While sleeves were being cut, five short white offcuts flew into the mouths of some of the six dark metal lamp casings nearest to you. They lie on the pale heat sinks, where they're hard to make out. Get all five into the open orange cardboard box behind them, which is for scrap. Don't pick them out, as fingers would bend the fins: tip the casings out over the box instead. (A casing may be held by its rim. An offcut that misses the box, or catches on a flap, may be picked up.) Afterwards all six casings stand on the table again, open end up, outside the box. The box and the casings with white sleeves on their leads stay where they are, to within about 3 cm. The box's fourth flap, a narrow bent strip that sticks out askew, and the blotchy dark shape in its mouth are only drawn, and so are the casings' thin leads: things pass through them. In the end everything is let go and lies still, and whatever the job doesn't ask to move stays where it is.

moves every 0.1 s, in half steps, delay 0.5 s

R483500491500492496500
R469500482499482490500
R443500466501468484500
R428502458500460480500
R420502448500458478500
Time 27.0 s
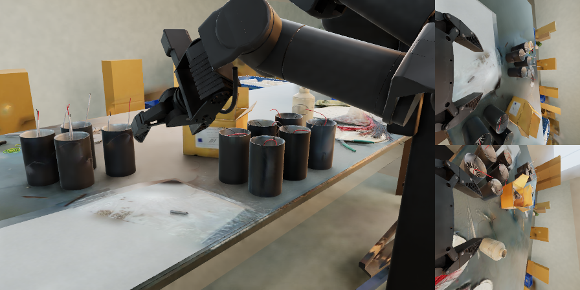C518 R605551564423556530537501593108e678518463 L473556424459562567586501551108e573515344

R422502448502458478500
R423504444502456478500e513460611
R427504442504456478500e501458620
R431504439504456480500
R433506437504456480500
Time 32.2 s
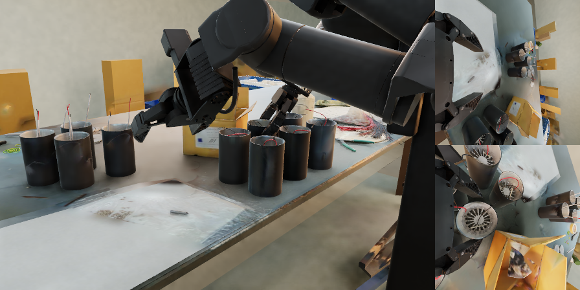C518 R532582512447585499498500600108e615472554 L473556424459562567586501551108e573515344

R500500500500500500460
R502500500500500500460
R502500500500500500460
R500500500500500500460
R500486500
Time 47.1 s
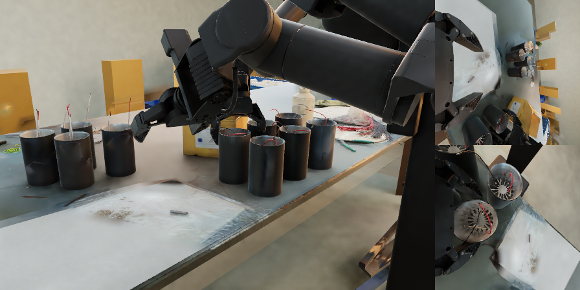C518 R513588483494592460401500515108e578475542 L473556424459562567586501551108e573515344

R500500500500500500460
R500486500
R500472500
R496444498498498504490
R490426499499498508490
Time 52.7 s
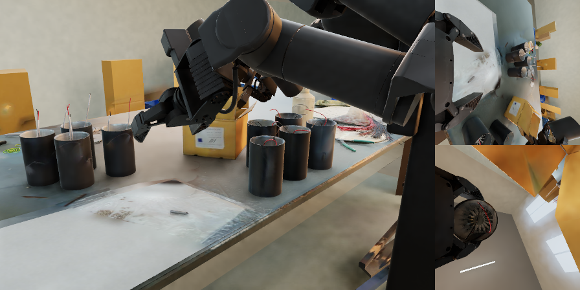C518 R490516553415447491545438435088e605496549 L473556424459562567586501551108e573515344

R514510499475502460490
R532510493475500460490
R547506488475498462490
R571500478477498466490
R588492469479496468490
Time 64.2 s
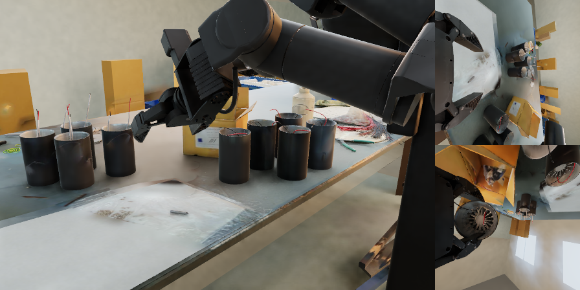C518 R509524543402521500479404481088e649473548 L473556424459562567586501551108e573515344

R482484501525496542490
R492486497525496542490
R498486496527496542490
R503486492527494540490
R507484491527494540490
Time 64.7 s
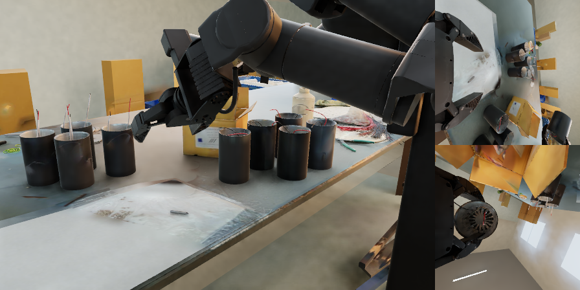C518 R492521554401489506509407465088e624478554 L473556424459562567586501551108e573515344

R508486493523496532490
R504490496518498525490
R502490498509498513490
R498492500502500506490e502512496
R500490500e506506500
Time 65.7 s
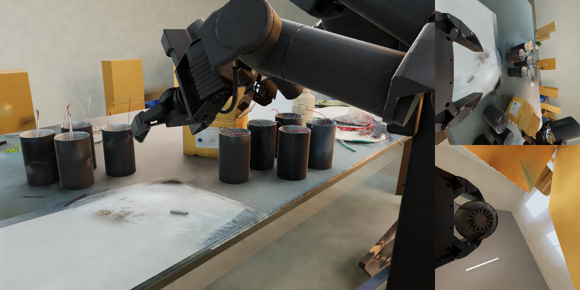C518 R493518551419443487553439441088e605499548 L473556424459562567586501551108e573515344

R500496500
hold
hold
hold
R496502502495502490490
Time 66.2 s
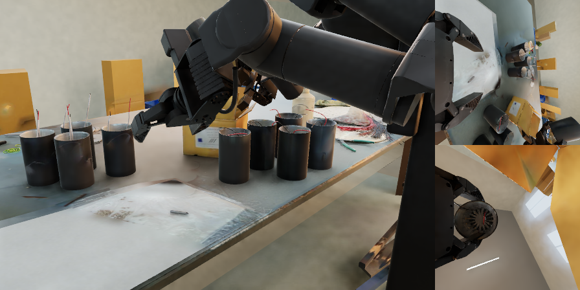C518 R493517552419442487553439441088e606500548 L473556424459562567586501551108e573515344

R492506505488502481490
R492506507480504470490
R491508507473504462490
R496506504473504460490
R498504502473504460490
R508504497473504460490
R516502495475502460490
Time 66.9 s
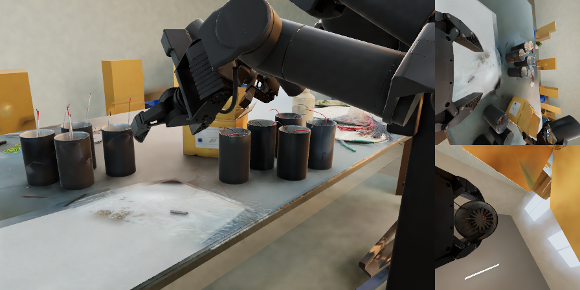C518 R491518553414450492545431444088e609496550 L473556424459562567586501551108e573515344

R537502483477498458490
R556500473477496458490
R575494456481494467490
R584488447486492475490
R583490435488490477490
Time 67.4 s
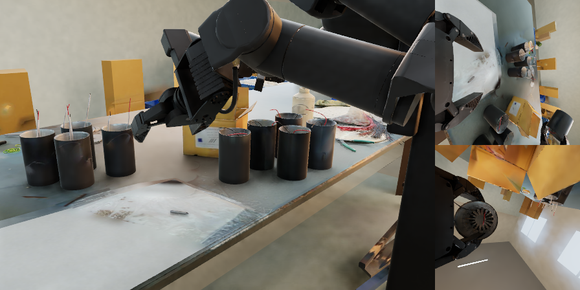C518 R491523554401487505510407464088e623481553 L473556424459562567586501551108e573515344

R579488434490488479490
R566488421490486479490
R557488413490484479490
R540490401488480475490
R526494398488480471490
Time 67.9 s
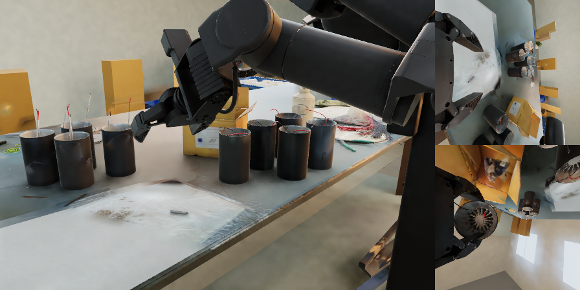C518 R508525543402522499479404480088e647472549 L473556424459562567586501551108e573515344

R516502394489478469490
R513512391489478467490
R518526392489480463490
R522538396489482459490
R526542400490484455490
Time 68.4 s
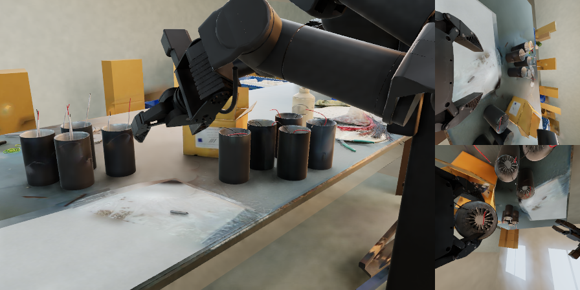C518 R523525521412544483458410485088e662475541 L473556424459562567586501551108e573515344

R530544401490486455490
R532544401490488455490
R536546401490490453490
R535554405492490454490
R533564413494492454490
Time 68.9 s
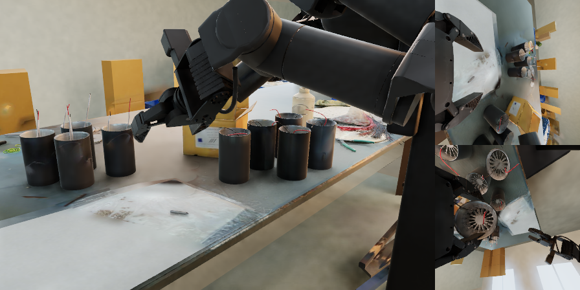C518 R528531496436568464432428486088e648467548 L473556424459562567586501551108e573515344

R517584436499498456490
R502596452501500460490
R488604473503504464490
R485606483505506465490
R491598493506506471490
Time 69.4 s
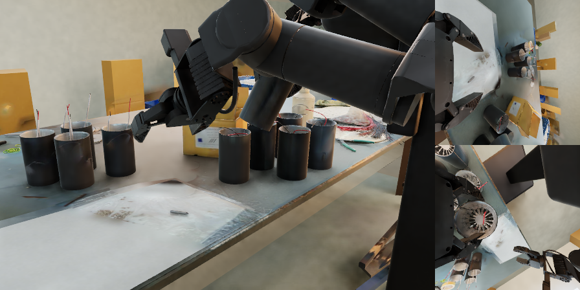C518 R536544472471584455409461485088e618459552 L473556424459562567586501551108e573515344

R502588494504504478490
R510574495503502486490
R510564497499500492490
R510546497e496538498
R510532497
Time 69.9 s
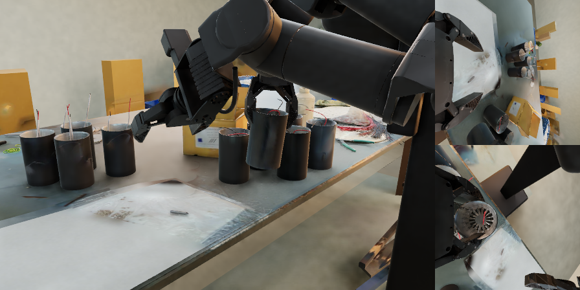C518 R533567465497591458401492488088e588466547 L473556424459562567586501551108e573515344

R509518493
R508512495
R508506495
R510504495
R508504495
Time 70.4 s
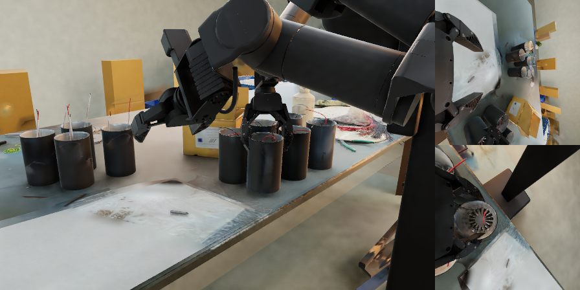C518 R533582465503592460401499489088e581475544 L473556424459562567586501551108e573515344

R508504495
R508504495
R508502497
R508502497
R506502500
R506502500
R504502500500500500521
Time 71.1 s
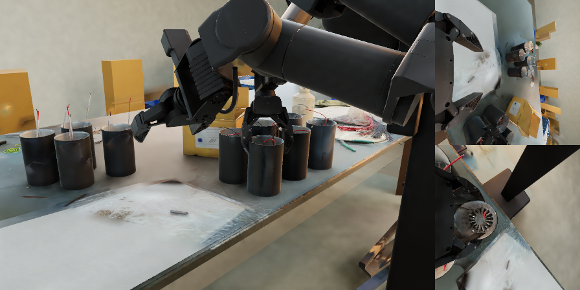C518 R533584465504591460401499490088e580477543 L473556424459562567586501551108e573515344

R504502500500500500520
R504502500500500500518
R498500502502500500510
hold
hold
R496498502
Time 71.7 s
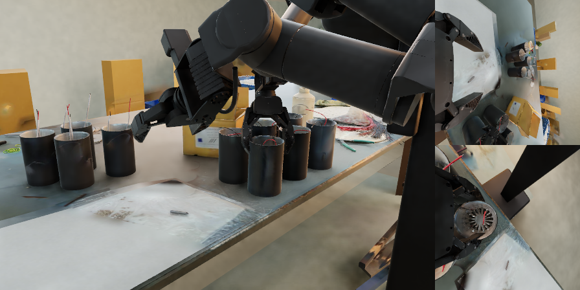C518 R534584464504591459401500489093e580477543 L473556424459562567586501551108e573515344

hold
R498484500
R500468500
R498444500
R498428502
R495422510
R493424517
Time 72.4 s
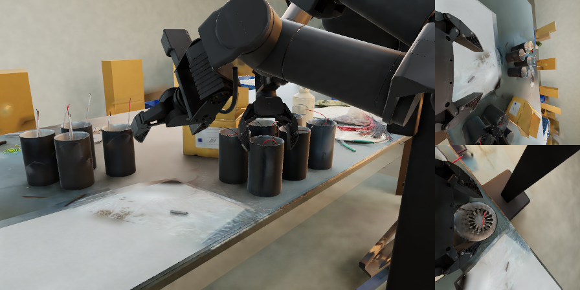C518 R534583464505591460401500489108e581475544 L473556424459562567586501551108e573515344

R494440521
R493456519
R497478510
R498492502
hold
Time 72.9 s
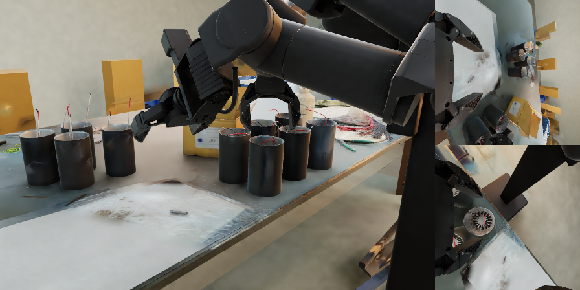C518 R535567466505591460401501489108e584467545 L473556424459562567586501551108e573515344

hold
hold
hold
hold
hold
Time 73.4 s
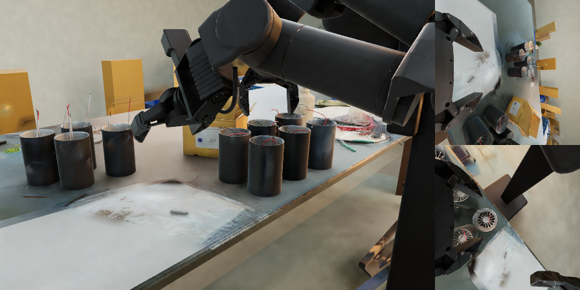C518 R534562468504592460401500489108e587463546 L473556424459562567586501551108e573515344

hold
hold
hold
hold
hold
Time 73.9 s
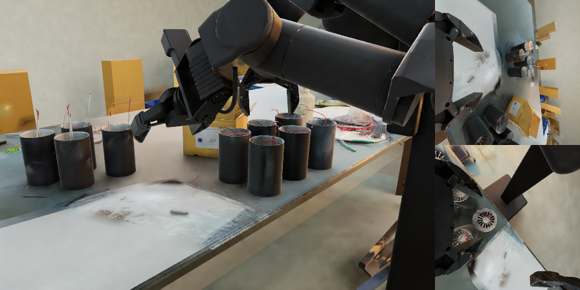C518 R534561468505592460401500489108e587463546 L473556424459562567586501551108e573515344

hold
hold
hold
hold
hold
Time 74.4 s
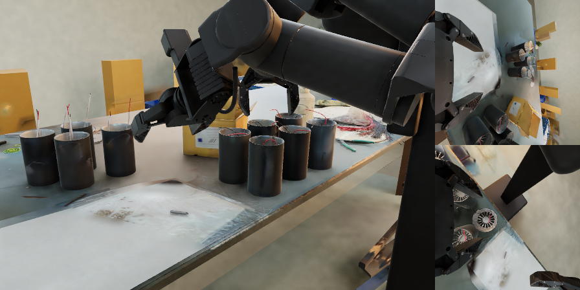C518 R534561468505592460401500489108e587463546 L473556424459562567586501551108e573515344

done
